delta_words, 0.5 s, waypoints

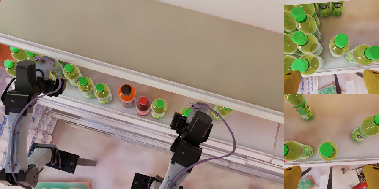R 183 1216 176, 18 82 55, 95 0 -31, 81. L -330 1217 336, 21 82 54, 94 -2 -34, 82. Camera 1495, 0 98 22, 100 0 0

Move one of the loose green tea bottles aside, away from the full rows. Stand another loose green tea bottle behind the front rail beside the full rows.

R left 9 down 22 away 7 tipaway 31 cw 6 tipright 12 close 23 L right 26 down 18 away 23 tipaway 32 cw 9 tipright 12 close 24
